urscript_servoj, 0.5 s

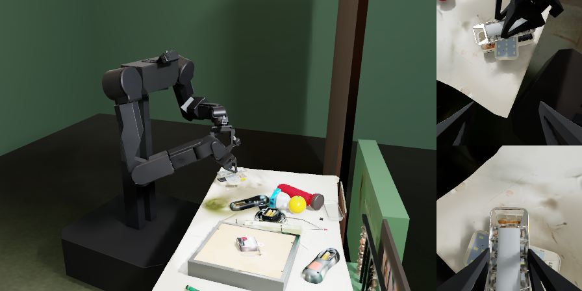R joints -13 3 40 -99 -16 13 71, 470 74 62, 34 49 -80, 82 -57 0, 45. L joints -18 -40 -4 127 41 -24 -60, 362 192 111, 40 -50 -77, -78 -63 0, 75. Torso joints 172. Base. Camera 1230 -1481 803, -44 83 -34, 88 47 0
servoj([-0.2350, 0.0586, 0.6938, -1.7330, -0.2723, 0.2218, 1.2357]) # right
rq_move(141) # right
servoj([-0.3103, -0.7009, -0.0776, 2.2204, 0.7081, -0.4265, -1.0517]) # left
rq_move(64) # left
set_torso([0.172])
set_base([0.000, 0.000, 0.0000])

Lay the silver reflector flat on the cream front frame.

servoj([-0.2274, 0.0723, 0.6960, -1.7295, -0.2723, 0.2228, 1.2018]) # right
rq_move(167) # right
rq_move(62) # left
set_base([0.000, 0.000, 0.0001])
